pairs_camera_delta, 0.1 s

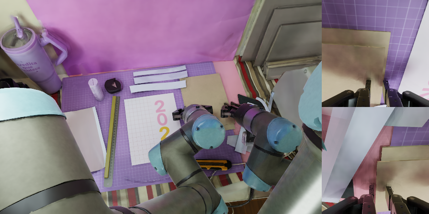R 248 -4 859, -16 -25 96, -99 10 -14, 22. L 101 6 852, -3 -17 98, -99 17 0, 22. Camera 779, 0 -45 -89

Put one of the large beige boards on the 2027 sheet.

R: position x=-2 y=+1 z=+1 rotation rx=-0.2 ry=-0.1 rz=+0.1 grip=+1 | L: position x=+2 y=+1 z=+1 rotation rx=-0.2 ry=-0.1 rz=+0.1 grip=+1
